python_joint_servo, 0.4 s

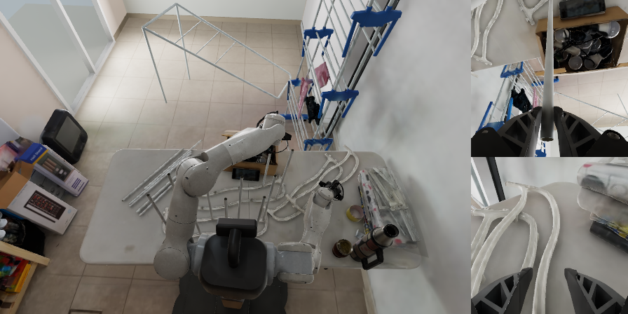R joints -76 -69 104 -72 31 30 -27, 518 -553 75, 62 -56 -55, -67 -74 0, 36. L joints 132 100 -149 -57 -10 -38 -55, 532 -147 498, 57 -13 -81, 22 97 0, 12. Camera -193 -2 1379, 56 2 -83, 6 -100 1
right.servo_j([-1.334, -1.201, 1.815, -1.261, 0.533, 0.531, -0.476])
right.gripper.move(0.036)
left.servo_j([2.310, 1.748, -2.596, -1.002, -0.182, -0.668, -0.965])
left.gripper.move(0.012)

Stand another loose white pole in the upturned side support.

left.servo_j([2.317, 1.746, -2.592, -1.020, -0.172, -0.650, -0.954])
left.gripper.move(0.000)
